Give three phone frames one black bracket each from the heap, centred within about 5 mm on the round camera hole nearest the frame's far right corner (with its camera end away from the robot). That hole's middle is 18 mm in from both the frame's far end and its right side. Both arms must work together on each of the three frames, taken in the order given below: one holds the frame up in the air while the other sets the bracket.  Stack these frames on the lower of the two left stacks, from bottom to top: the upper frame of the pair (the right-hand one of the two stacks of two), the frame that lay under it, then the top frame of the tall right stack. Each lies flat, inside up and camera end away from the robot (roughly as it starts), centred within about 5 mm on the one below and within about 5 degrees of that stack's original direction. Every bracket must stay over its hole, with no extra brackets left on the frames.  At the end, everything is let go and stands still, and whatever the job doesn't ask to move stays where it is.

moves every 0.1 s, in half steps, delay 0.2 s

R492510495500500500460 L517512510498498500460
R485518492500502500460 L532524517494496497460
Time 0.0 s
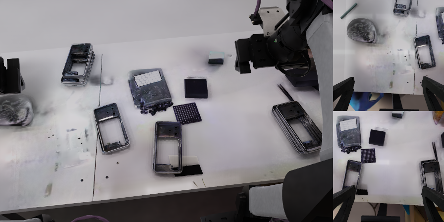C554 R553601356493588546599501513090 L414603340491588546599501516090

R477530488500504500460 L551540527490494495460
R471530485504506500471 L553548532488488495472
R473526485506508501481 L549550533488484497482
R473528487508510501495 L549550533490480497495
R471530489508510499500 L549550535490480497500
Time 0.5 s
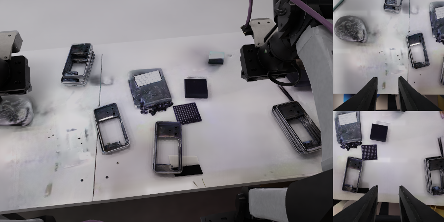C554 R548608353493590544599501513023 L426610345495591541599499513023

R467536487508510499500 L551550535490480497500
R481522494508510501500 L530536525494482499500
R482520496508512501500 L530536525494482499500
R478524496508512501500 L538538526492482499500
R469536489506510501500 L551550533490482497500
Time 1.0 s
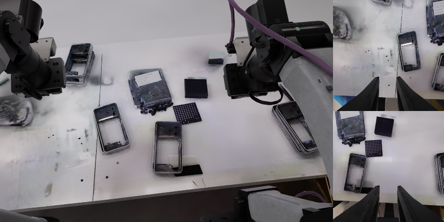C554 R542615349494589545599501511023 L436618351495593535598498519022

R479524492506510501500 L538538524492486499500
R483522494508512501500 L534534526494484499500
R478524496508512501500 L538534526494484499500
R471536487506512501500 L549544533490484499500
R481524494506512501500 L539530528494488499500
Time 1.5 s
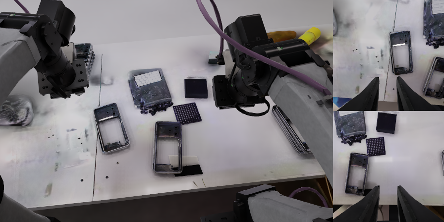C554 R536622346496589545600500509023 L446627356495596529597497525022

R483524494508512501500 L537524530496486500500
R478526496510514501500 L541524532496486498500
R471536489508512501500 L552534540492486497500
R483524494506512501500 L541530528494488499500
R484522496508514501500 L542532524492488499500
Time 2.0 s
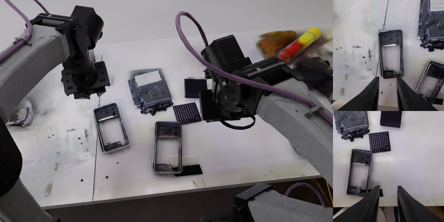C554 R530630343497589545600499507023 L457635362496597523596497529022

R478526496508514501500 L545530527492486497500
R471538487508512501500 L557538534490488497500
R483528494506512501500 L542532520490490499500
R484528496506514501500 L543536516488490497500
R480530498508514501500 L548534521490488495500
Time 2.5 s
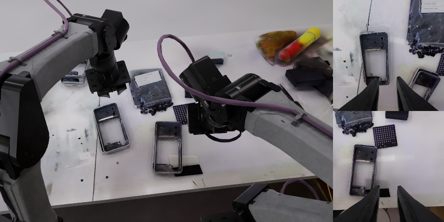C554 R524637339498589546600499505023 L467643368497598519594497533022

R471544489506512499500 L561542528488488495500
R483532494506512499500 L545536513486490497500
R484530498506514499500 L545538511484490498500
R482532498508516501500 L545538513484488498500
R475544491506514499500 L558544520484488496500
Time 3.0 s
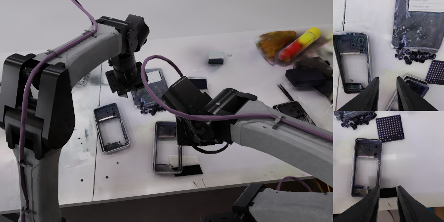C554 R520643337500588547600499500023 L477650374499599515593495538022

R486534495506512499500 L542540502484492498500
R486536499508512501500 L540544498480492500500
R486538499508510501500 L540540500480490500500
R483548494506506499500 L545542511480490498500
R490534499506506499500 L531538493480492500500
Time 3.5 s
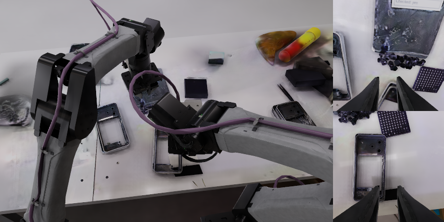C554 R515651335502588547600499497023 L487657382502599512590493542022

R494530503508506501500 L520536478480494502500
R497528506508506501500 L515530475481494504500
R500534504506504499500 L518528482486494503500
R502530504504504498500 L516530482486496503500
R501520506506504499500 L509530475485496505500
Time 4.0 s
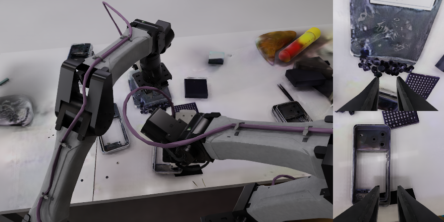C554 R513659333503588547600499496023 L494662385504600508589492545022

R501514506506502499500 L505526474487496505500
R504512504506502499500 L505524474489498505500
R506512503 L505528474489498505500
R508512501 L505532474489498505500
R508512501503502494500 L504530476489498505500
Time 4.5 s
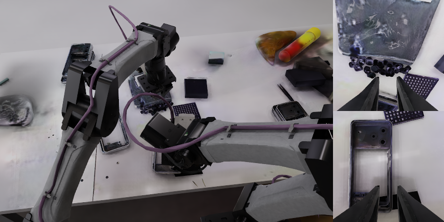C554 R512662334502588548600501495023 L497665383504600506589493546022

R508510501503502494500 L502526480491498505500
R508506501503502494500 L498522482491498505500
R508504501 L496522481491498505500
R510502501 L494520483491498505500
R510502501504502496500 L494520483491498505500
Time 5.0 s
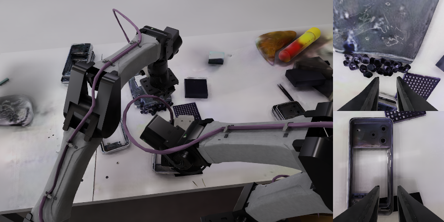C554 R511664334502588548600501495023 L498666383504600506589493546022

R510504501 L494518483491498505500
R508502501 L494516483491498505500
L493516485491500505500
L493512485492500503500
L495504491
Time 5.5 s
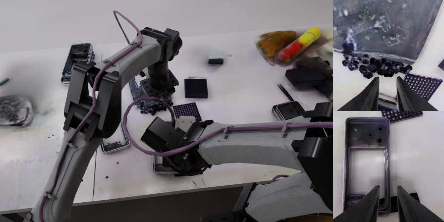C554 R513664334504587550600499494023 L498668382503600504588495547022

L496498496
L498496500
L500496502
L502496502
L502496504
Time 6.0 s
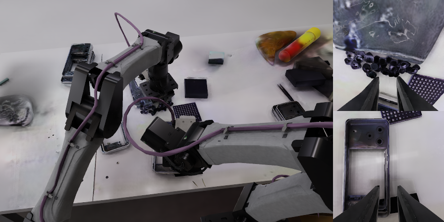C554 R513664334504587550600499494023 L497669380502600501588498547022

L502496504
L502496504
L502496504
L502496504
hold
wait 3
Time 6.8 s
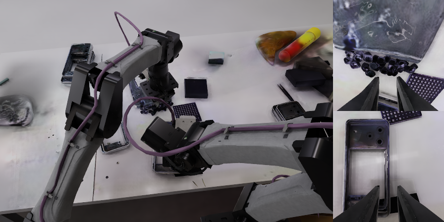C554 R513664334504587550600499494023 L498669380503600502588497547022

hold
L506506497
L515510493
R500506496498498500500 L513512495
R503512494498496500500 L511512495
R503516494 L508512499
R498518496 L504514500
R494518499 L504518500
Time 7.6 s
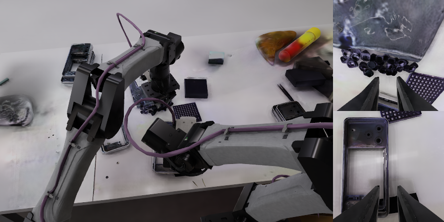C554 R514665333504587550600498494023 L499670380502600501589497546022

R494520501 L502524498
R496520500 L502522500
R496520498 L504518500
R496516500 L506514503
R496514498 L504514502
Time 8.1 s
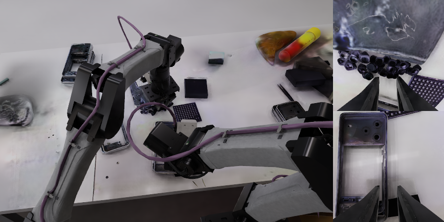C554 R514668334503586550600500494023 L499672379502600501589498546022

R496512498 L502514500
R498512498 L502514498
R498512496 L502516498
R500512496 L502514498
R500512496 L502512500
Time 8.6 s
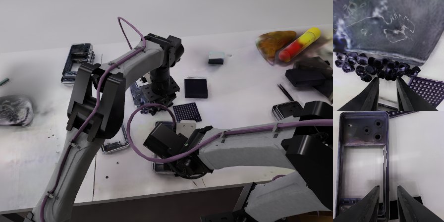C554 R513669334502586551600500494023 L499672380502600501589497546022

R500512496 L502512500
R500512496 L502512500
R498508498 L502514500
R498506498 L502514500
L502510498
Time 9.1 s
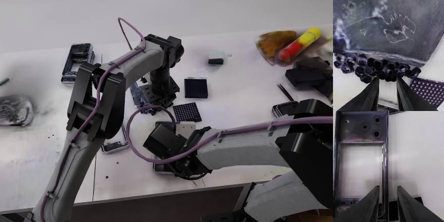C554 R513670334503587550600499495023 L499673380502600502589497546022

L502508500
L502506500
L502504500
L502504498
L502504498
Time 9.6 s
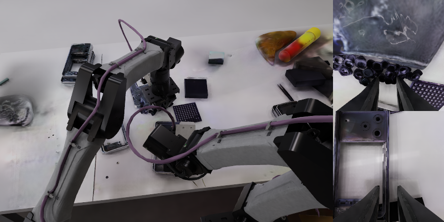C554 R513670334503587550600499495023 L499674380503600502588497547022

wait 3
L500500498
L500498500
R500498500500500500477 L500498500500500502485
R500498500500500500477 L500498500502500502485
R500498500502500500492 L502498500502500500493
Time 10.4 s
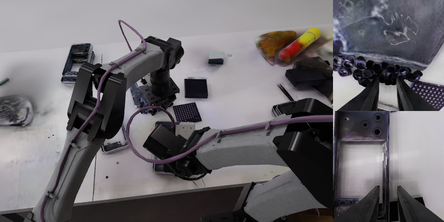C554 R513671333503587549600499496008 L499674380502600502588497547014

hold
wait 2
L500478502502500502500
L500456502504500504500
R502484502 L496428502505500509500
R502470502 L488404503509500511500
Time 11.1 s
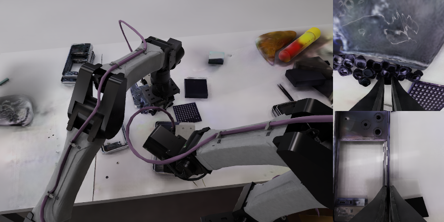C554 R513671333503587549600499496004 L499674379502600502588497547009

R500460502 L478404502509500515500
R489442509 L446420498503502514500
R476428516500500500497 L422426500501504512500
R474424517 L407434501499508510500
R459442526500492500497 L393432507501510506500
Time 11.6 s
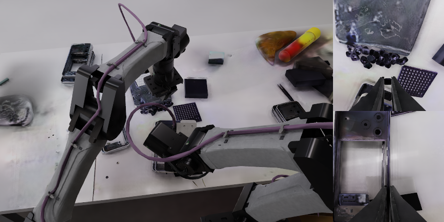C554 R512664334503587550600499496004 L499663380498600505589499546009

R449466531500484498497 L388428515504512502500
R438482536498478496497 L394434513506514501500
R425488543498476498497 L402440516506516499500
R412484549500476502497 L408446515506518499500
R408482553501476506497 L416446517508518497500
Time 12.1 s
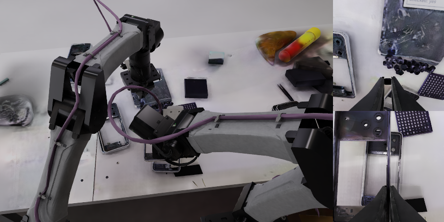C554 R504658339501587549600496505004 L479659380496600500590504543009

R406482555501476508497 L430448515509516495500
R408484555501476506497 L444448514509514495500
R410484553501476506497 L456450514509512495500
R416484552501478506497 L473452511509510495500
R427486547501480506497 L483452508509508495500
